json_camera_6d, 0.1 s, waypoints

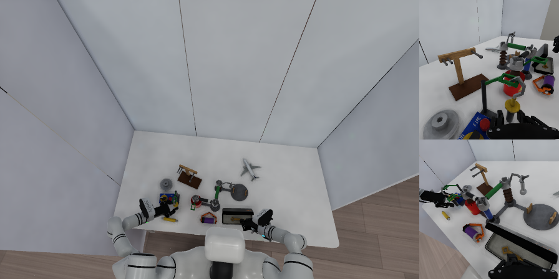R 164 419 1215, -57 3 82, 77 -34 54, 0. L -191 359 1282, 73 -11 68, 49 78 -39, 33. Camera 1349, -1 -46 -89
{"right": {"position": [0.164, 0.419, 1.215], "rotation": [-0.302, -0.938, -0.170, 0.767, -0.345, 0.542], "gripper": 0.000}, "left": {"position": [-0.191, 0.359, 1.282], "rotation": [0.482, -0.620, -0.619, 0.491, 0.777, -0.395], "gripper": 0.033}}

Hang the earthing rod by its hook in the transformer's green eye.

{"right": {"position": [0.164, 0.419, 1.213], "rotation": [-0.303, -0.937, -0.171, 0.765, -0.346, 0.543], "gripper": 0.000}, "left": {"position": [-0.184, 0.359, 1.287], "rotation": [0.480, -0.626, -0.615, 0.495, 0.772, -0.399], "gripper": 0.032}}
